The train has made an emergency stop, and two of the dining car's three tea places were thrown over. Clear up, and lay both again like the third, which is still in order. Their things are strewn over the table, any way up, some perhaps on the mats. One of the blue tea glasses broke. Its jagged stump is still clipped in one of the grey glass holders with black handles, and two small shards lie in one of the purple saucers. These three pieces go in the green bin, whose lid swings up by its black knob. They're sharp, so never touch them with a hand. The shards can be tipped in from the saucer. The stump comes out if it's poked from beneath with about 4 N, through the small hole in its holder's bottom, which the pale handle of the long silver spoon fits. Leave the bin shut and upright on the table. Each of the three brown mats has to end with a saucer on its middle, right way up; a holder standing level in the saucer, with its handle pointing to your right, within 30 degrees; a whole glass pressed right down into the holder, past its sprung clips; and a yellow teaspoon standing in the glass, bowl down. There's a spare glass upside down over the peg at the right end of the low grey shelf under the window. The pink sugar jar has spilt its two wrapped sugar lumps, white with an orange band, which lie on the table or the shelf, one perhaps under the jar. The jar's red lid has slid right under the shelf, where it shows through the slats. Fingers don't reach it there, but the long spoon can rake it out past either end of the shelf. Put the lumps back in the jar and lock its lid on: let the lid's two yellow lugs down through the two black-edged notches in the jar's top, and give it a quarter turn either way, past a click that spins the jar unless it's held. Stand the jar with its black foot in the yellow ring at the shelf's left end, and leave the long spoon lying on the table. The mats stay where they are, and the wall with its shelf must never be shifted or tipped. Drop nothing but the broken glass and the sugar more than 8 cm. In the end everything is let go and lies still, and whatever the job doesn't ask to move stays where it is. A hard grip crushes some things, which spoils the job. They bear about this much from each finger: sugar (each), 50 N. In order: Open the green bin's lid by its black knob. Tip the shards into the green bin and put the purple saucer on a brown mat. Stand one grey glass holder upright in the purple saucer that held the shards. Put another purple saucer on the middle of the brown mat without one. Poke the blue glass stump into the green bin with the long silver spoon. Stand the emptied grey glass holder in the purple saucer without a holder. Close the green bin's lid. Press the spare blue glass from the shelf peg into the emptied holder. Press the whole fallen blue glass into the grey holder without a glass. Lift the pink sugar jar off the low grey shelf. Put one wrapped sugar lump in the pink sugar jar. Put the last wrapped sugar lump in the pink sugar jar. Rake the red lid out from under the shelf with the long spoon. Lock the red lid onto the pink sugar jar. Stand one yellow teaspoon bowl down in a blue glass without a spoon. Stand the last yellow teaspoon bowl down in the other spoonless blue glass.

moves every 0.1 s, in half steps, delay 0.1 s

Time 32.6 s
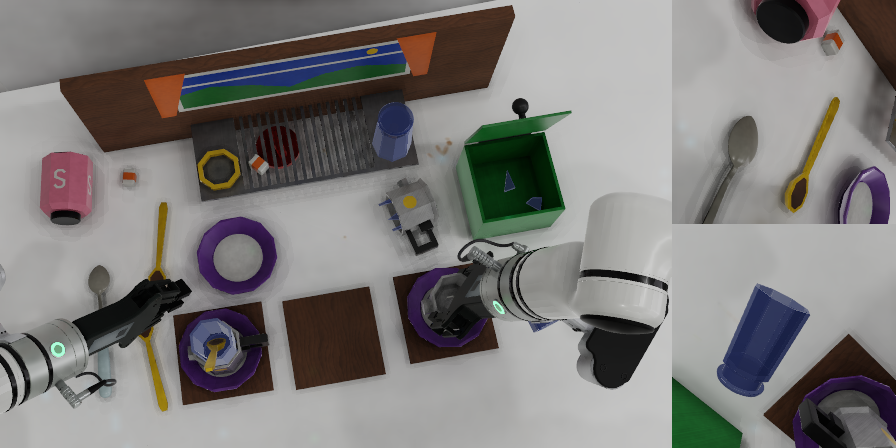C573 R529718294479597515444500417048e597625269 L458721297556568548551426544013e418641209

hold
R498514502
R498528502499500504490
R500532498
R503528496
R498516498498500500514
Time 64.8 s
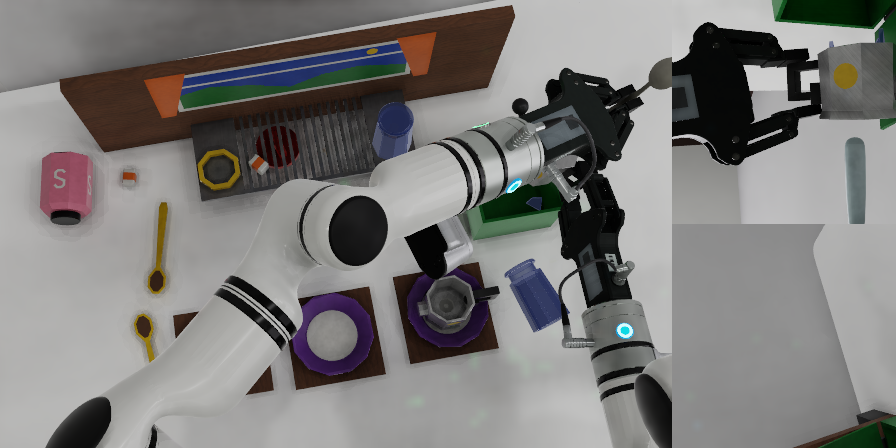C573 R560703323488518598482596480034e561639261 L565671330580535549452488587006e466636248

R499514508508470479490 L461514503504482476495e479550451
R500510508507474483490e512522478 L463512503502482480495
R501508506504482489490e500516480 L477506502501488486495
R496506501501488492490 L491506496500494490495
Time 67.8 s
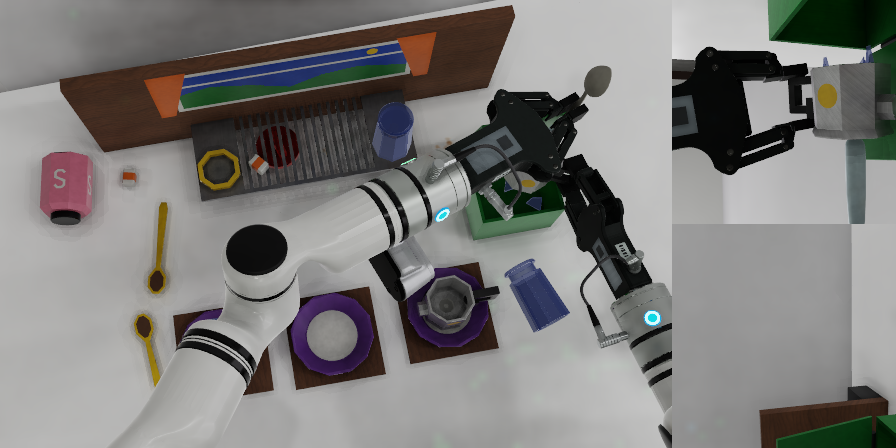C573 R559705325468516593502599484034e566644256 L555675331584516553447498585006e465644241

L503510494
L503512494498498498495
L503512494
L498514500498496500495
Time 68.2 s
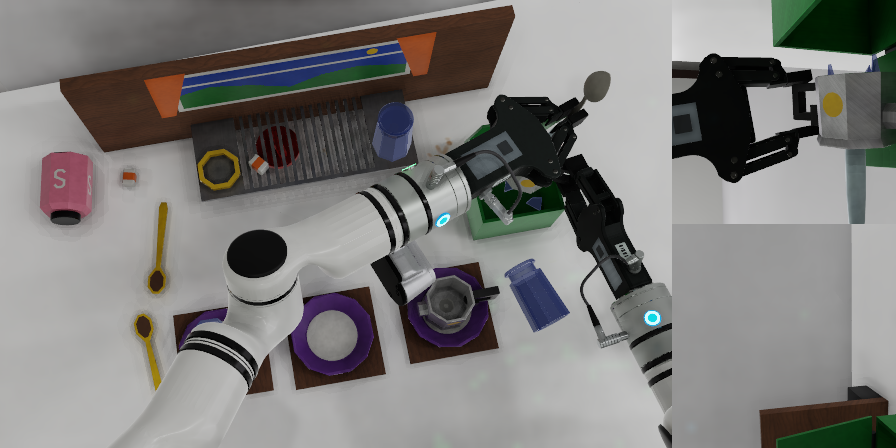C573 R559705325468516593502599484034e566644256 L556677330583515553447498585006e465644241

L498518498500494502495
L498516498502494500495
L496518499500494500495
L494520499498492500495
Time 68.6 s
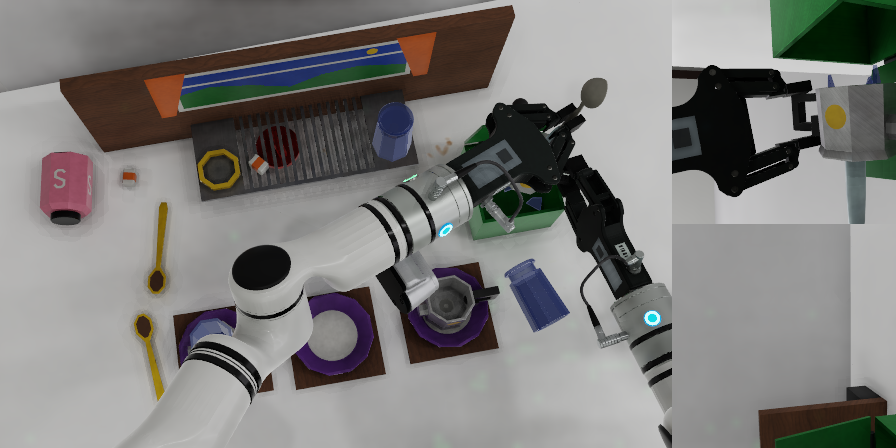C573 R559706325468516593503599484031e566644256 L555679330582515556444497583006e465645240

R498498500500500500473 L496518497498494500495
R498498500500500500473 L498516498498494500495
R498496502502500502473 L498512498
L498506498
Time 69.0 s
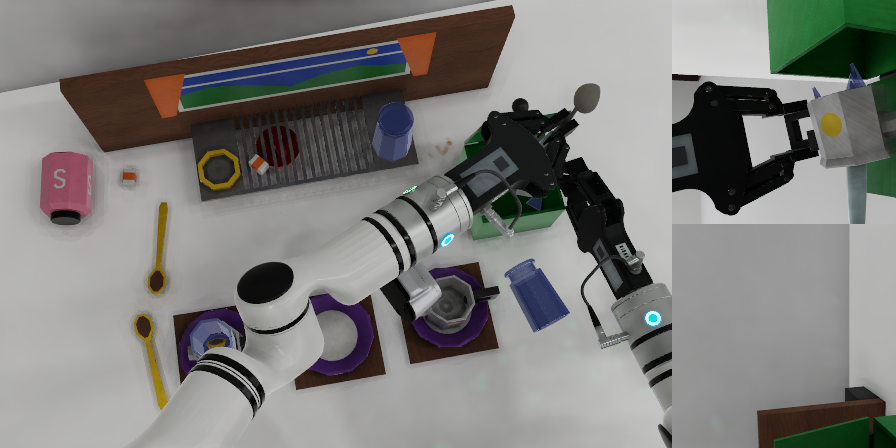C573 R559705325468516593503599484028e566644256 L555682330579515559440497580006e464646239

L503492496500504500495
L505486497498508500495
L508472500498512500495
L510466500500516498495
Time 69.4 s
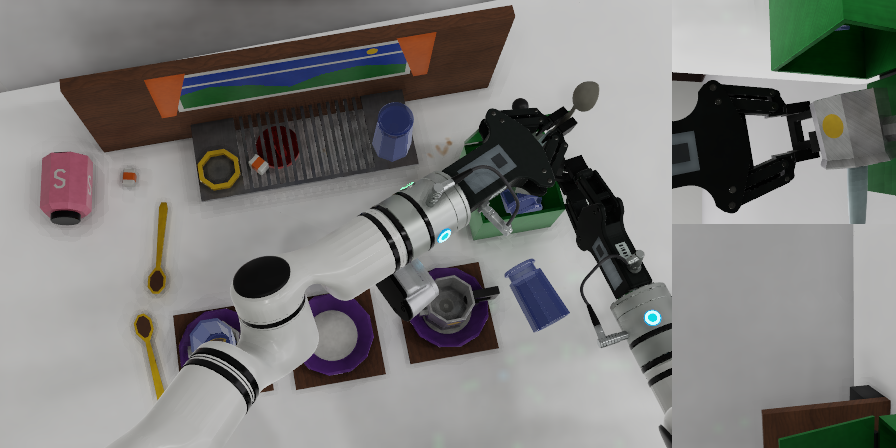C573 R559705326468515593502599484028e566645256 L554681330580516557442499582006e463644241

L510466500502512498495
L507470503
L504482501
L500492502
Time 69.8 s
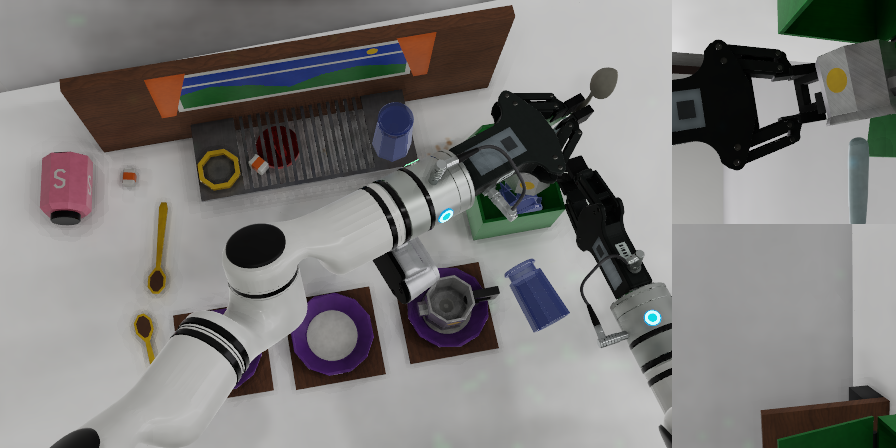C573 R559705326468516593502599484028e566645256 L556674330584515552448499585006e461641245

Le490492508
Le493492507
L497496504
hold
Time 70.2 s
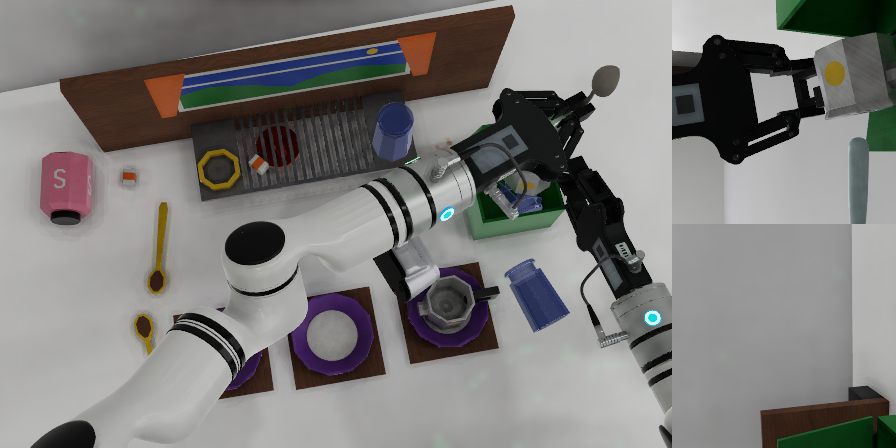C573 R559705326468516593502599484028e566645256 L556673330584515552447499585006e460639246

hold
hold
hold
hold
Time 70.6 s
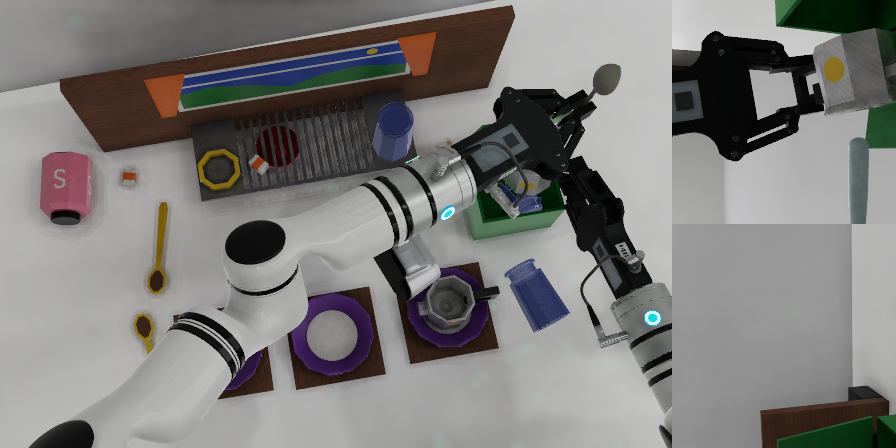C573 R559705326468516593502599484028e566644256 L556673330584515552448499585006e460639246

hold
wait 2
R503482496498502498490 L497480504498498502495
R505464493 L497462507
R524476472494506497490 L469456504490486510495
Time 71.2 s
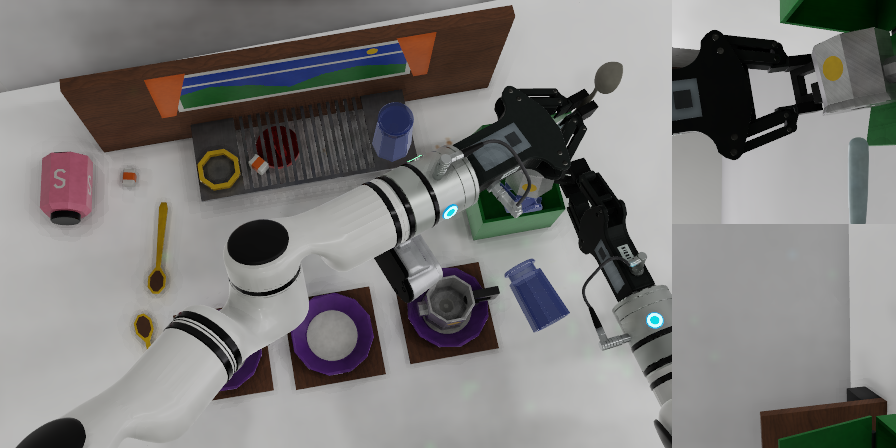C573 R560704324469517593502598483028e565644257 L557671330584516552447500585006e456637247

R546500450491510494490 L443464498478472518495
R554520439493506495490 L418474493476466520495
R553526437 L405488496476464520495
R533510455506496503490e534536458 L408500489474468520495
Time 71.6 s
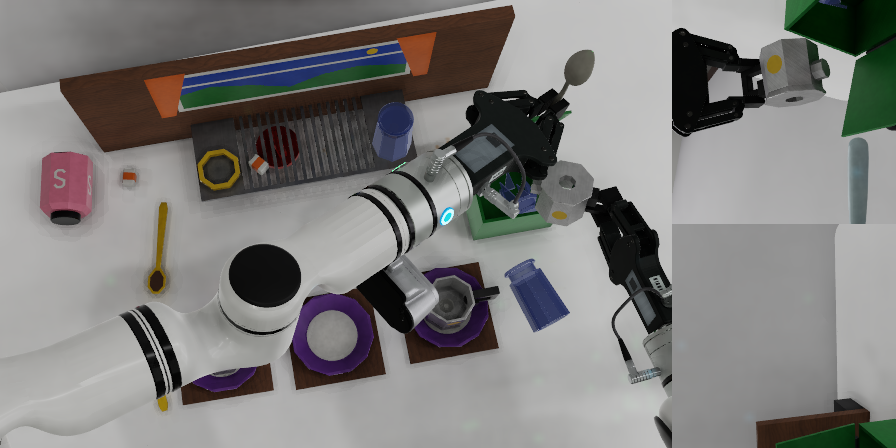C573 R568704315473522594504598479028e566644257 L546668327570535562432509572006e442621253

R515490476513490507490e530530459 L414504484472470517495
R503488493509492504490 L414510482473472515495
R505498497 L416516480471472515495
L416522480469474513495
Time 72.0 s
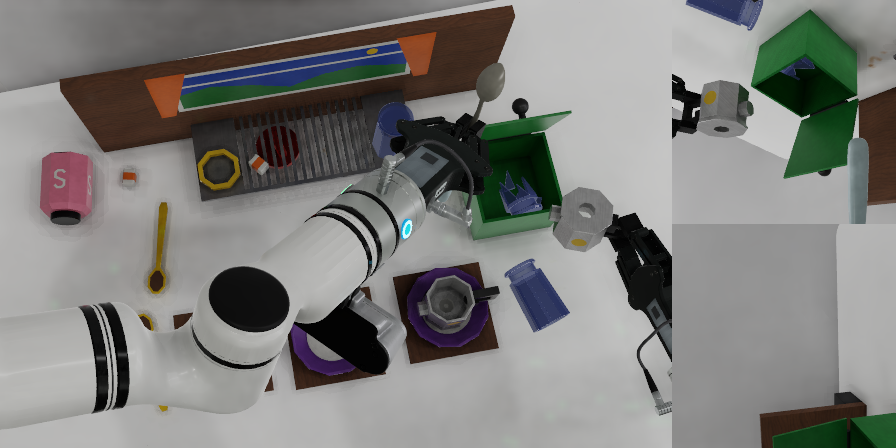C573 R571704310468516593501599483028e571649250 L527671323551557565416514553006e439600257

L421520479471476513495
L419524479469478513495
Re491504492 L423524477470480511495
Re489504492 L422522481472480509495
